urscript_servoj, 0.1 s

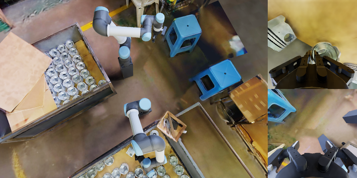R joints -205 -116 117 -90 -91 18, -329 -282 488, 2 1 -100, 68 73 2, 85. L joints -95 -139 -99 -80 73 -42, 243 691 75, 23 -74 -64, 76 54 -35, 12. Camera 173 447 1809, -9 -23 -97, -93 36 0
servoj([-3.5723, -2.0246, 2.0438, -1.5747, -1.5882, 0.3145]) # right
rq_move(0) # right
servoj([-1.6617, -2.4327, -1.7205, -1.4033, 1.2691, -0.7256]) # left
rq_move(220) # left

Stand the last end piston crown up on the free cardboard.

servoj([-1.6573, -2.4495, -1.7226, -1.3942, 1.2576, -0.7135]) # left
rq_move(255) # left
